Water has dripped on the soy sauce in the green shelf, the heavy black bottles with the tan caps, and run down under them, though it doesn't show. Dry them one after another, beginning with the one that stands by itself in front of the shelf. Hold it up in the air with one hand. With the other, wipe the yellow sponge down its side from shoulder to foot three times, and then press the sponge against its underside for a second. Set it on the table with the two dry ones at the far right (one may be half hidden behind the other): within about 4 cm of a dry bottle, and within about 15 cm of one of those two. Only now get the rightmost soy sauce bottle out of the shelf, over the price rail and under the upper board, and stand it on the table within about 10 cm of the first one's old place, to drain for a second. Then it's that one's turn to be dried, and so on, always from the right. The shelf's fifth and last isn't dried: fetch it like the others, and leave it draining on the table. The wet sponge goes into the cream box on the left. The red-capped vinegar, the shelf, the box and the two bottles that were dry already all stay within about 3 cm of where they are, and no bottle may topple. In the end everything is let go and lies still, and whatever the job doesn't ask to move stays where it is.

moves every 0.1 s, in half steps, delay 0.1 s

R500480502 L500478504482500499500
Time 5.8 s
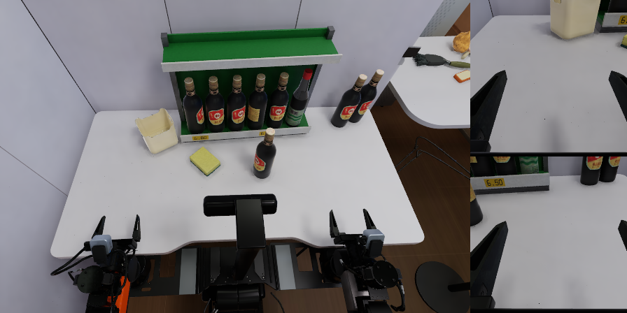C557 R587676318497498600600502503094 L421683315494503600600501506094

R498460504 L500458508464500498500
R497430516500500500494 L496432534444500495500
R497414528498500500494 L495424556432498491500
R495422552494498500492 L500434586429492483500
R495436572492498500495 L503446604431484475500
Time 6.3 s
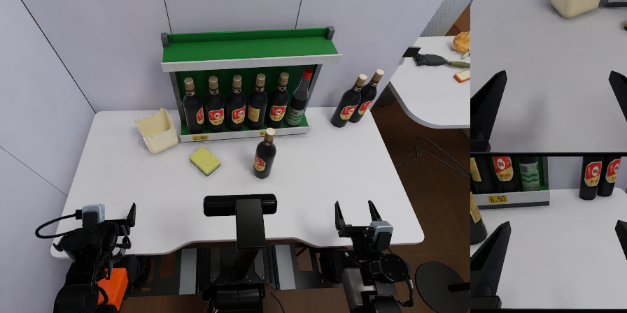C557 R587660322498496600600502502086 L419669324491547588599496512094

R478466585490488498493 L534474620437482477500
R466484590490482498495 L538488626443464481500
R454502580488478497494 L570508620456468494500
R447514567486474497500 L585518612468466502500
R433512557488468495495 L604532593480470509500
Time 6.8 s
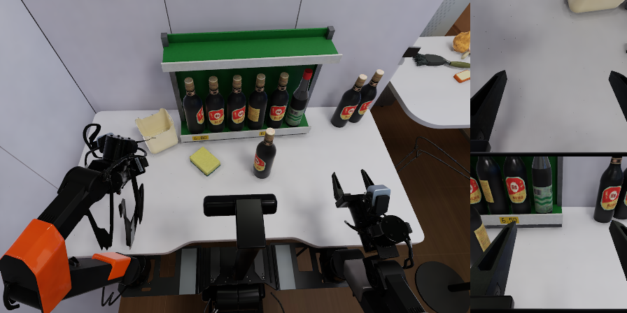C557 R579652339483498599599502517076 L430668352480580557590492544094

R429504555492466496500 L612536584491472514500
R413504550492462496495 L621544564499478518500
R407504550492462496500 L626548550507482520500
R396508541494460496495 L628554534513488521500
R396514537494462496500 L629560524517492521500
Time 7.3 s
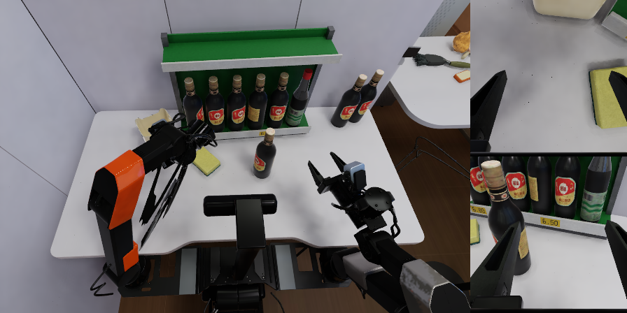C557 R560651350456501590590501544069 L458677368456573552577500564094

R398522529494462496500 L624566510519496521500
R405524527494466496500 L620570502519500519500
R427524520494476496500 L588556496513504515500
R445522515496482496500 L560542495510504510500
R470512507498490498500 L524516495506502504500
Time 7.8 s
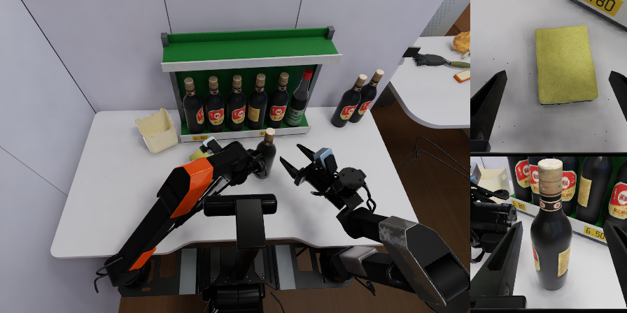C557 R542656355436506577577501564067 L482692368446558561576501565094

R488504503 L508502498
R494498500 L502496500
R496496498
R496494498
R496494498
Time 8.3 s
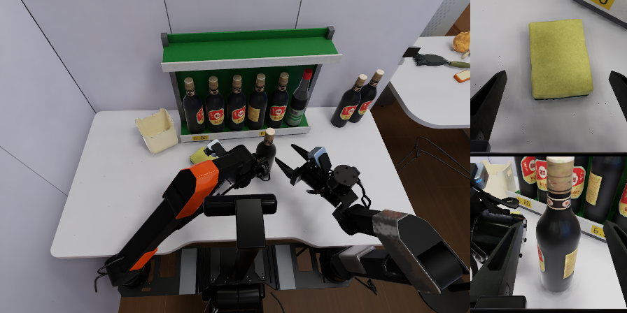C557 R540657356435506576576501565067 L482692368446558562576501565094

R496496498
R496496498
R498496498
R498494498
R498494498
R496494498
R496496498
R498496498
R498496498
R498496498
R496496498
R496496498
R498496498
R498496498
R498496498
R496496498
R498496498
R498496498
R498496498
R496496498 L491518512
R496496498 L483538523
R498496498 L473556529
R498496498 L468562531
R498496498 L473556523500496500494
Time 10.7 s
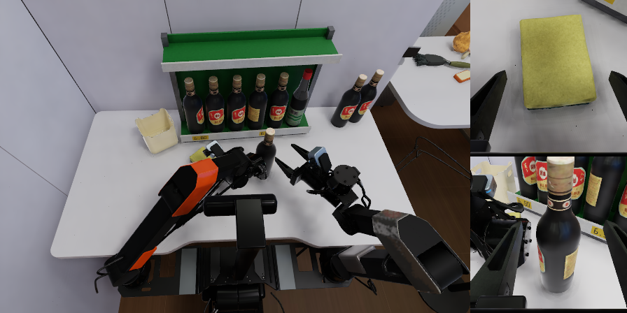C557 R540656356435506576576501565067 L480701373447557563577500564094

R498496496 L479548517500498500494
R498494496 L488528509500498500460
R498496498 L492512504500498500460
R498498498 L496504502500498500460
R498498500 L498502504500500500460
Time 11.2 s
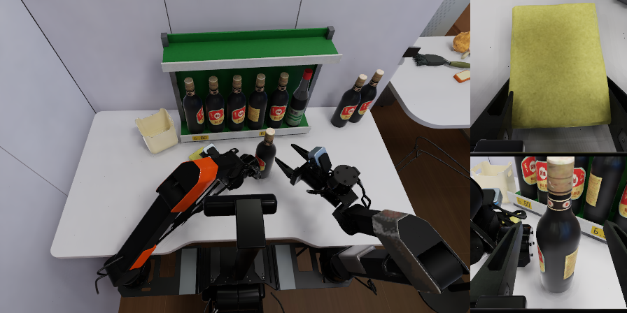C557 R540656356435506576576501565067 L478707375447557562576501565065

R498498498 L498502504500500500460
R498498498 L498500502500498500460
L496500502
L496500502
L498468502500504500490
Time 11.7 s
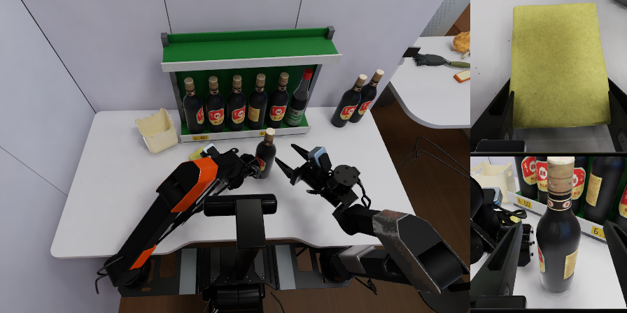C557 R540656356435506576576501565067 L478707375447557562576501565065

L500434500502506500490
L514410493506528496490
L527406485508548494490
L531422471510560492490
L532440467510566492490
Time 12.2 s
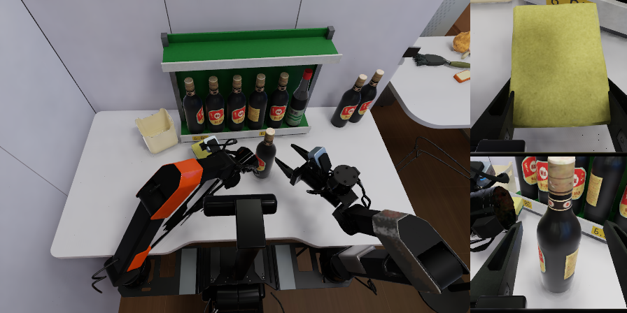C557 R540656356435506576576501565067 L483688373468555577593500538064

R492500510500500500495 L530452465510566492490
R485502519500500500495 L530454467510566492490
R476504531500500500494 L532456467510568494490
R472512539 L530454469510566494490
R468514540498500498494 L525450471510564494490
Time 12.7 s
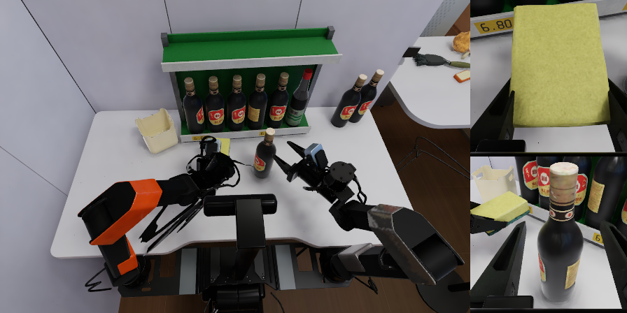C557 R536655360434504575575500566060 L493677365523549584597497475064

R468514542498500498495 L525450473510564494490
R468512540498502498491 L525450473510566494490
R468510540498502500494 L525450475510564494490
R472508531498500500493 L527448479508562494490
R481508525 L531446483508560496490
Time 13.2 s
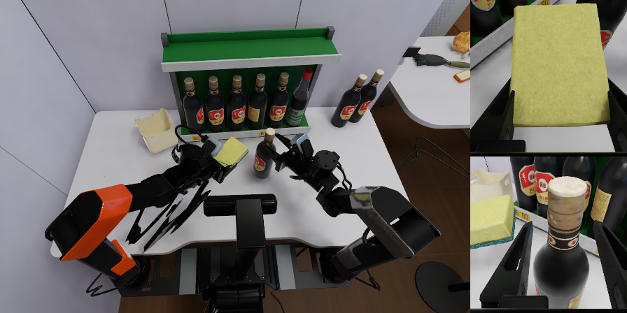C557 R529656368435505575576500566048 L503666356570543557564498423064

R491506516498500500460 L534450500508542496490
R496504508498500500460 L537456514504524496490
R500502504500502500468 L525482511500512500490
R500502502500502500473 L508494508
R500486502504500502473
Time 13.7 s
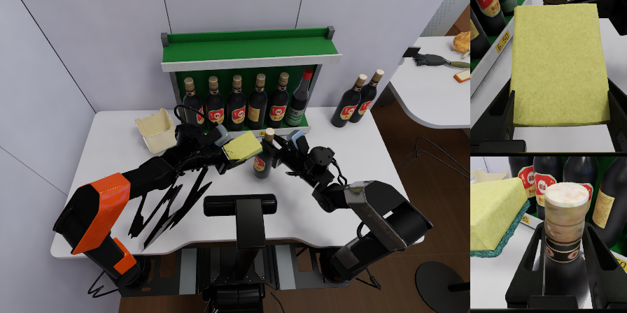C557 R528657370435505576576500565028 L509658356582539542545500411064

R500470500508500504473
R500444498512500507490
R502424498516500509490
R504378494517500511490
R504332492519500511490
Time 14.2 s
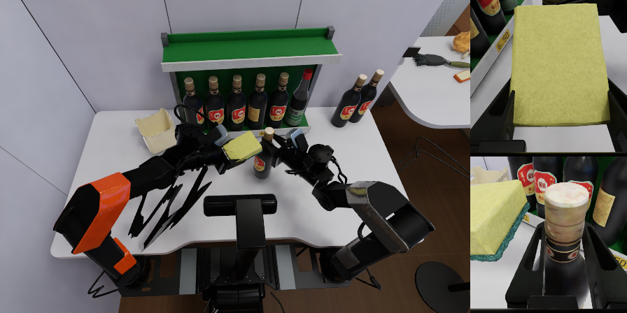C557 R528656370435511575576501566028 L509658357582539542545500411064

R504340490525500515490
R505364488531500520490
R506410490525500515490
R504440492517500511490
R504440494517500511490
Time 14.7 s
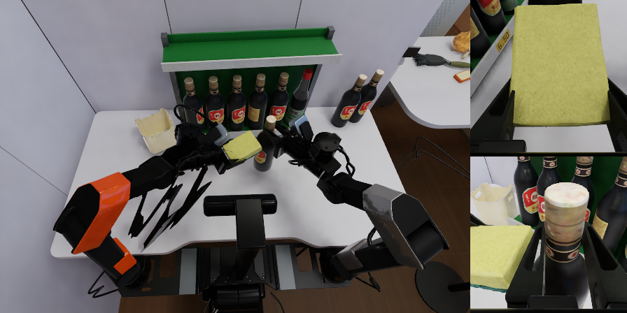C557 R527644370434507575575500566028 L509658357582539542545500411064

R504438494517500511490
R504436494517500511490
R504436494519500511490
R504432494519500511490
R504432494519500513490
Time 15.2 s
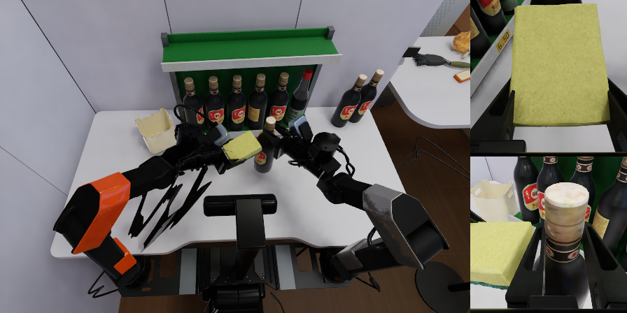C557 R527645370434508575575501566028 L509658357582539542545500411064

R506432494519500513490
R506432494519500511490
R506432494521502511490
R506432494519502513490
R504430494519502513490
R504430494521500513490
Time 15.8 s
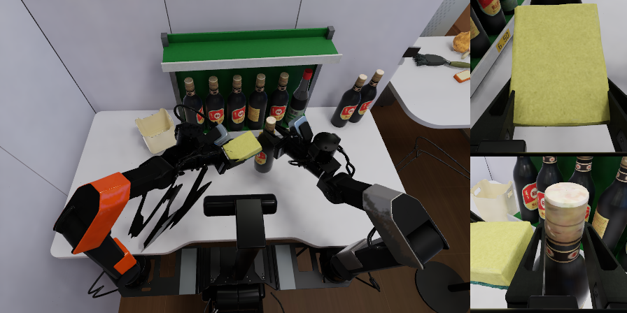C557 R527645370434508575575501566028 L509658357582539542545500411064

R504430494521500511490
R504432494519500511490
R504434494519500513490
R504432494519500513490
R504430494519500513490
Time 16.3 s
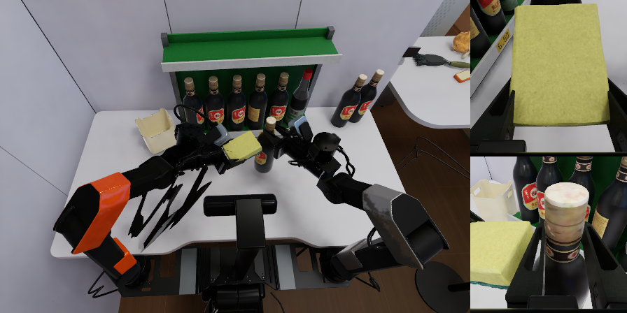C557 R527644370434508575575500566028 L509658357582539542545500411064

R504432494519500511490
R504432494519500511490
R504432494519500513490
R504430494521500513490
R504430494521500511490
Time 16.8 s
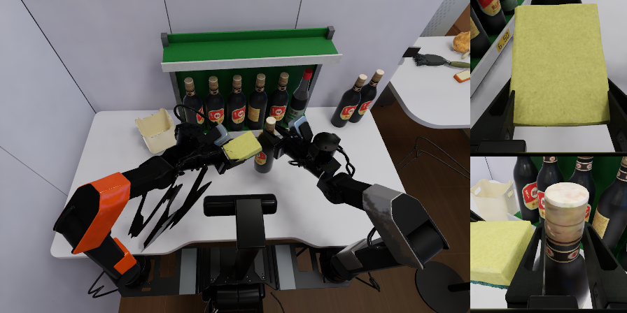C557 R527645370434508575575501566028 L509658357582539542545500411064

R504432494519500511490
R504432494519500511490
R504432494519502513490
R504428494521502513490
R504428494521500513490
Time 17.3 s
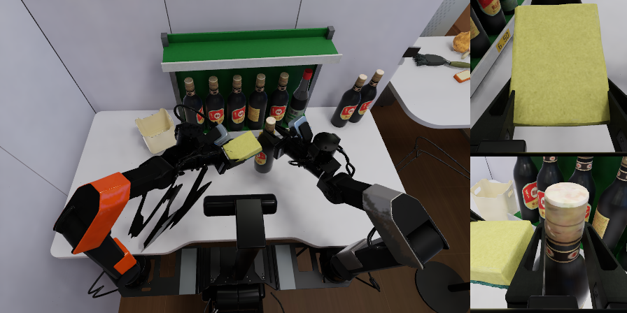C557 R528645370435508575576500565028 L509658357582539542545500411064

R504430494519500513490
R504430494519500511490
R504432494519500511490
R504430494521500513490
R504428494521500513490
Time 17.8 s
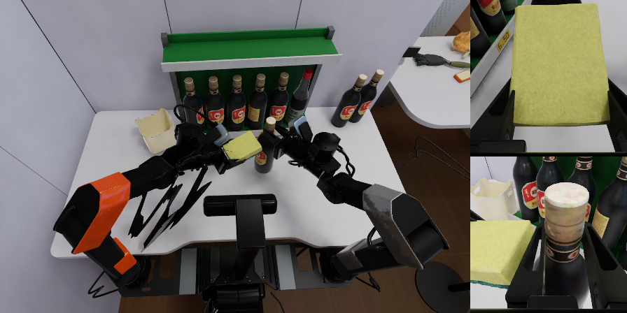C557 R527645370434508575575501566028 L509658357582539542545500411064

R504428494521500513490
R504432494519500511490
R504432494519500511490
R504430494519502513490 L512508505
R504426494519504513490 L523516511
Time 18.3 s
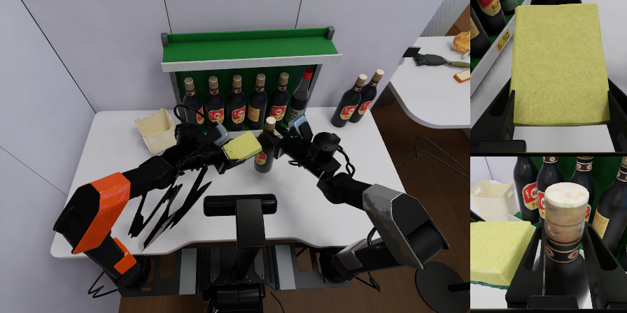C557 R527645370434508575575501566028 L509658357582539542545500411064

R504424494521506513490 L522540509
R504422492521504513490 L514564503
R502418490521502513490 L508596498
R502416492521504513490 L508624498
R500408490523502515490 L506648496494498506490
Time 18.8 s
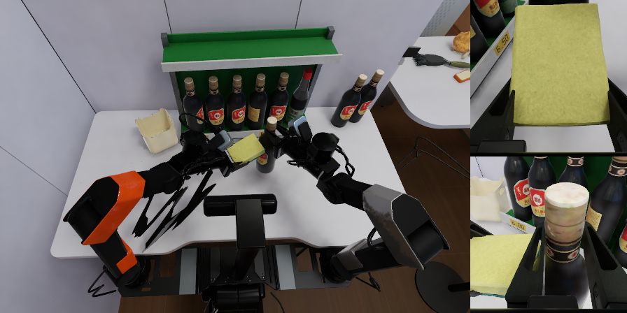C557 R529646371440511579579500561028 L513670359583534543545502411064

R497402486525500517490 L506650494492500506490
R499408486523500517490 L504614492
R499412486521500517490 L502588492
R499414488521502517490 L481520483
R501412488521502517490 L461466474
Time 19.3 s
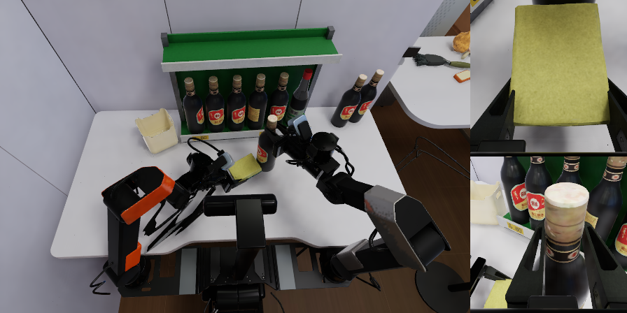C557 R529644371441509580581500559028 L512696358582540541545499411064

R501414488521502515490 L467384480
R506416490521504515490 L480338495
R506418492519504515490 L500318504506500496490
R504420492519504515490 L510320508506500496490
R504418492521504515490 L523382515
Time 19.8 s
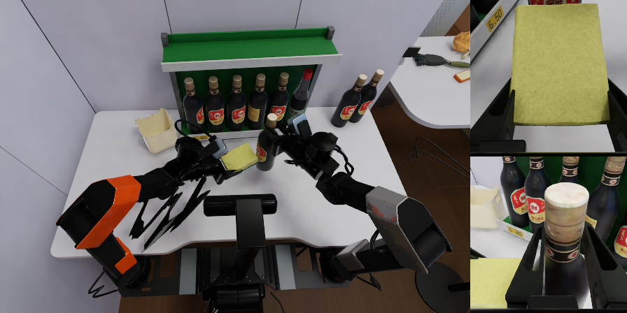C557 R528642370443509582582500557028 L508663356582540541545500411064

R504418490521504515490 L535442518
R504418490519504515490 L528520509
R504418490519504515490 L516562503
R506418490519504515490 L506598500
R504414490521504515490 L506624498
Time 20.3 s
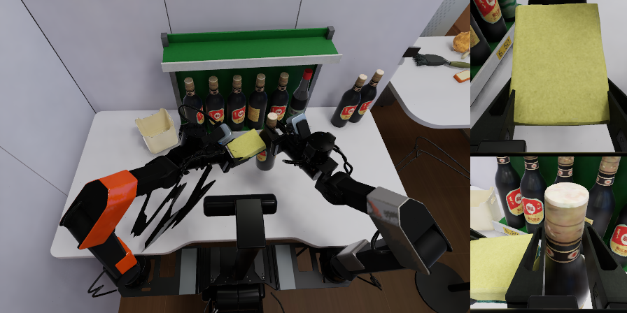C557 R529642371447510584585499553028 L512660359583534543545503411064

R501408488523502517490 L506648496492498506490
R497400486525500519490 L506652494492500508490
R499406486523500519490 L506614492
R501410486521500519490 L504590492
R501412486519502519490 L481520483
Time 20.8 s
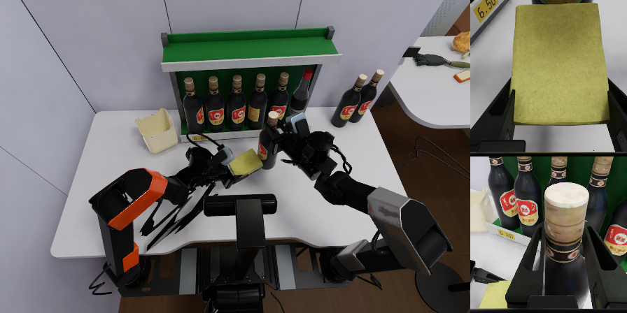C557 R529640371450509586586498550028 L513689359582538543546501411064

R503412488519502519490 L459466474
R503412488521502517490 L465384480
R506416490519504517490 L478338495
R508420492519506517490 L500320504504500496490
R506420490519504515490 L510320510506498494490
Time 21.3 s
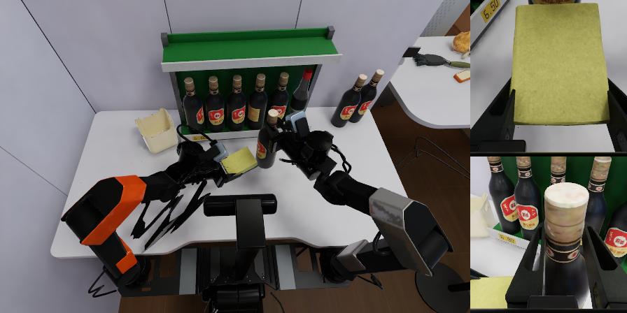C557 R528638371452508587588500548028 L507667355582541541545499411064

R506420490519504515490 L525382515504500496490
R506420490519504517490 L535444518
R506420490519504517490 L529520511
R506420490519504517490 L516560505
R506420490517504517490 L506598498
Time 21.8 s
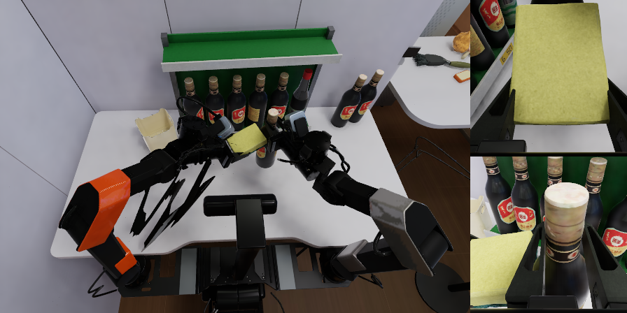C557 R529637371456509589590499544028 L512654359583536543545501411064

R504416490519504517490 L508626496
R501410488521502519490 L508650496492500508490
R499406488521500521490 L508654496492500508490
R499412486519500519490 L504622494
R499414486519500519490 L500608490
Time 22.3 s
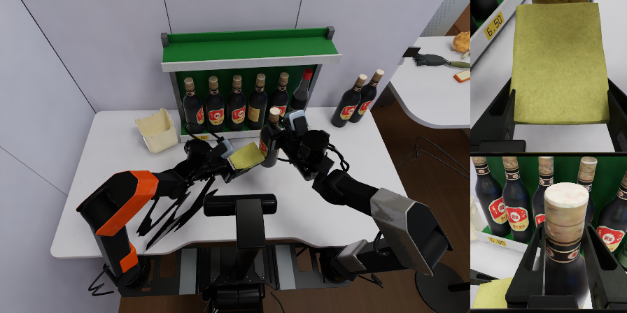C557 R530636371460510591592498540028 L513681359582537543546501411064

R501414488519500521490 L493586488491500514490
R502416490519502521490 L487572485487500523490
R504418490519504519490 L532530510487500523490
R508422490517506517490 L578490538491500518490
R506432492515504515490 L572454534500504506490
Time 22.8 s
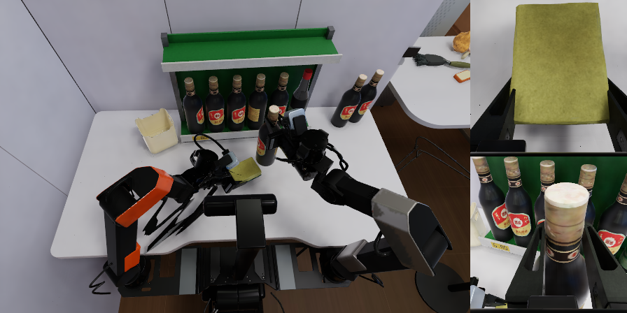C557 R529633371462508592592499538028 L517695361575554539546500411064

R504440494513504513490 L535442516502504498490
R504446496513504513490 L512450507504504496490
R504448496511504513490 L508458504506504494490
R504446496511504513490 L508468504506506494490
R504446496511504513490 L508468504506506494490
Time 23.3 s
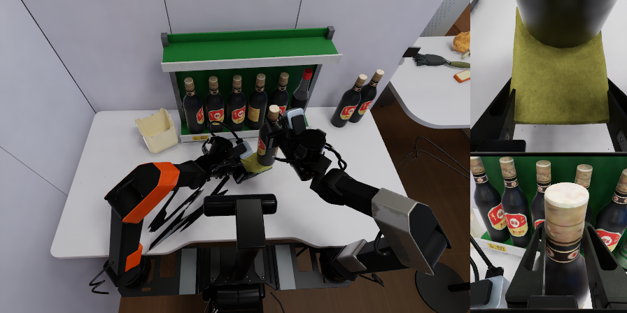C557 R529633371465509593593499536028 L522690362575555536543500410064

R504444496513504513490 L506468504506506492490
R504446496513504513490 L506470504504504492490
R504446496511506513490 L508470502504504494490
R504446496511506513490 L508468502506506494490
R504446496511504513490 L506468502506506494490
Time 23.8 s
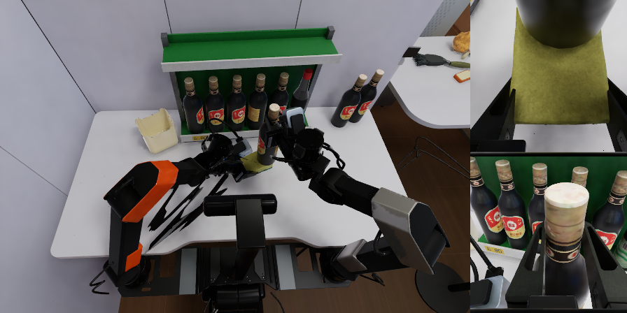C557 R529632371468508595595499532028 L521688363576555533540500408064

R504446496511504513490 L506470502504506494490
R504446496511504513490 L506470502504506494490
R504446496511504513490 L508468502506506494490
R504446496511504513490 L506470502506504494490
R506448496511506513490 L506470502506504494490
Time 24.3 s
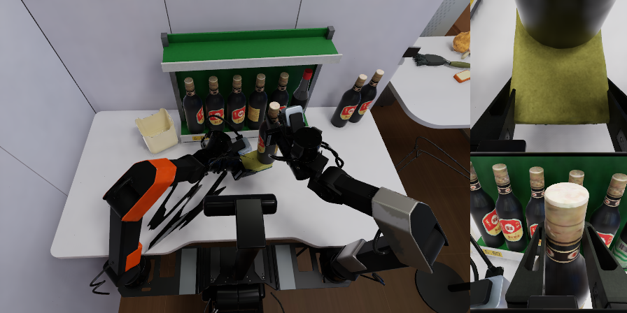C557 R529630371471508595596498529028 L521687363578555531537500407064

R508434492513506515490 L500500500502506496490
R508420490517504519490 L492526496500506500490
R518422495517502519490 L492524498
R526424497517502519490 L494516498
R540426502515502517490
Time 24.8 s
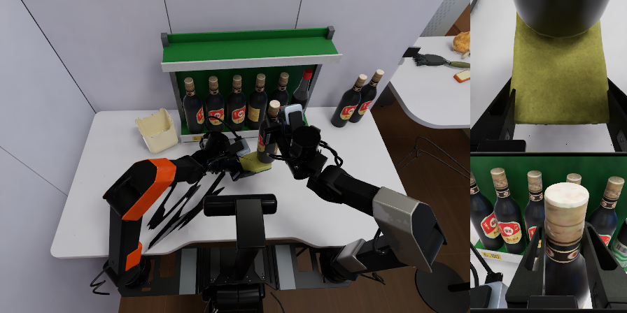C557 R529629371472508596596499528028 L520689363579554529534500406064

R558426507517504517490
R574424512517504517490
R584426512517504517490
R595428517517504515490
R603430519519506513490
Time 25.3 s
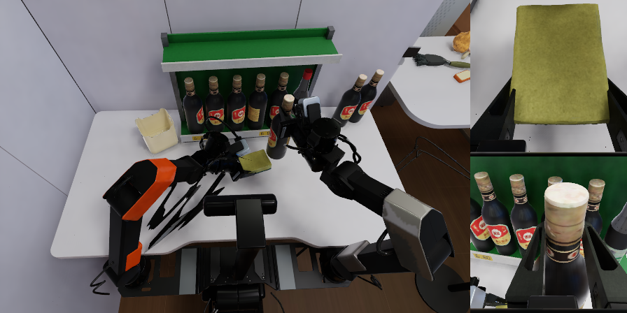C557 R542628376470509595595502530028 L520689363579554529534501406064

R574430508519508513490
R540430496521508511490
R513432487521500511490
R505432486521498511490
R507432486521500511490
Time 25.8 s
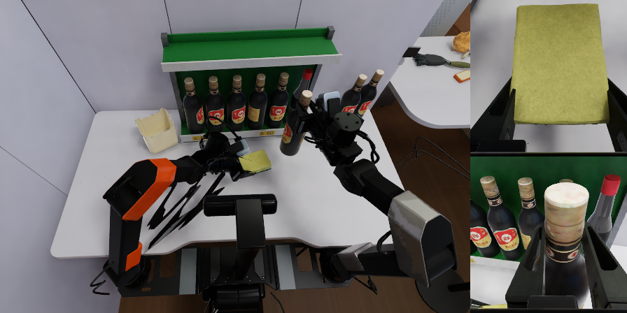C557 R550628379473510596596503527028 L520689363579554529534501406064

R507430486521502511490
R509430488521502511490
R509430488521500511490
R507430488521500511490
R507430486521500511490
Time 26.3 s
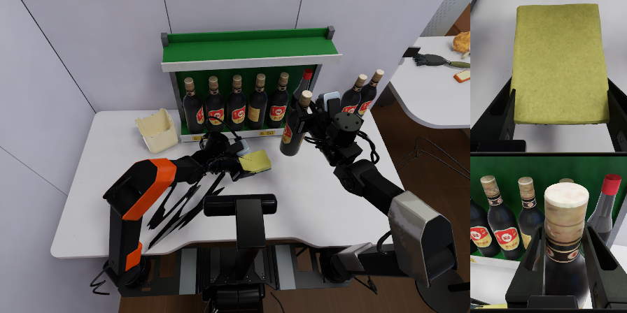C557 R550628379473510596596503527028 L520689363579554529534501406064

R507430486521502511490
R507430488521502511490
R507430488521500511490
R507430488521500511490
R507430488521500511490
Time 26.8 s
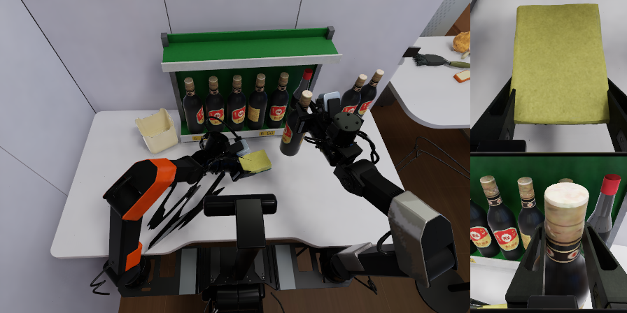C557 R551628379473510596596503527028 L520689363579554529534501406064

R507430488521500511490
R507430488521500511490
R536444492522508509490 L476498491
R568460495522514507490 L453498482
R608480501522524505490 L423492472502496494490
R628490506524530503490 L410484466505492488490
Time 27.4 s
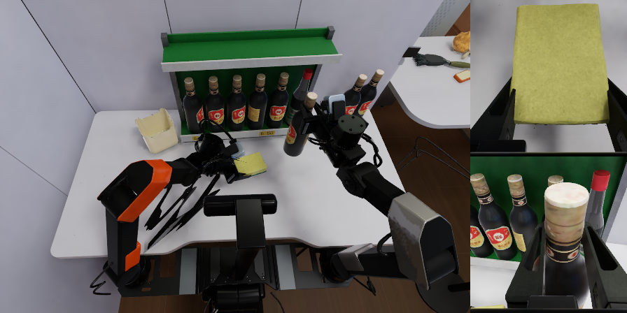C557 R560632380479509597598502521028 L513689360580553529534500406064

R633492516524530503490 L402482459507486484490
R631494524524530501490 L402480455509484480490
R612490549524526499490 L422482462507488482490
R593490569522522499490 L441488471505490488490
R564484589520514501490 L471494487502494494490
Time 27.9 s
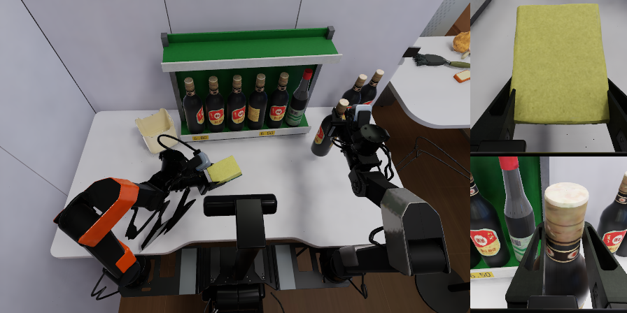C557 R587643389500505600600500500028 L493684352583539540544501410064

R543480600518508499490 L490500494
R525470611520504499490
R515460613522502499490
R509456613522502499490
R509456609522502499490
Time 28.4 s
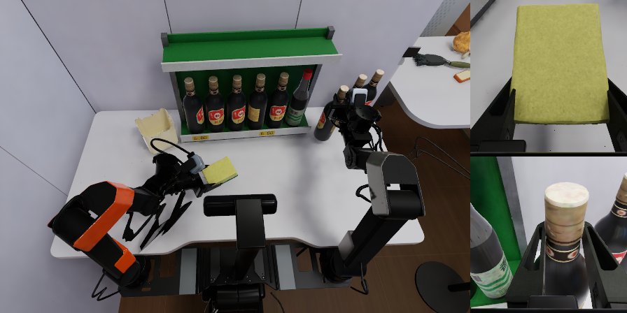C557 R592650414503506600600500497028 L492685351582539541544500410064

R506466576520502499490
R506474546520500501490
R505486520514500501490
R504488508512502501490
R504496502506502500490
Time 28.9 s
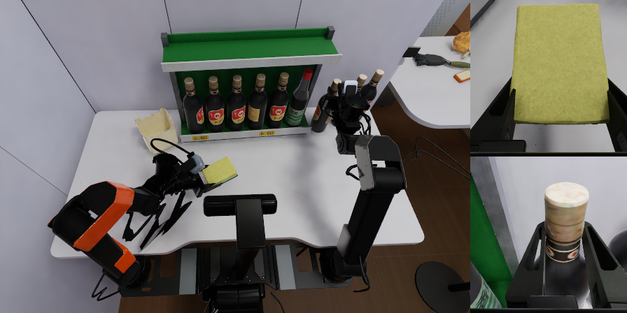C557 R593657425504506600600500496028 L492685351582539541545500410064

R504520502496502500490
R504516502496500500527
R504510500498500500527
R504504500500502500522
R504504500
